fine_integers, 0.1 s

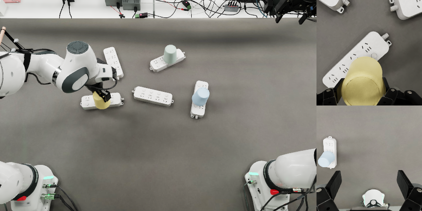R 538 -531 427, -6 2 -100, -7 -100 -1, 88. L 378 252 114, -5 1 -100, -59 -81 2, 68. Camera -63 -3 1034, 39 -3 -92, -2 -100 2
53849,-53110,42731,-31229,1137,982,8840,37791,25170,11378,29834,-9698,-857,6842

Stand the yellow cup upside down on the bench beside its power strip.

53850,-53107,42735,-31228,1138,981,8840,32940,25787,12221,29865,-9443,-299,2870
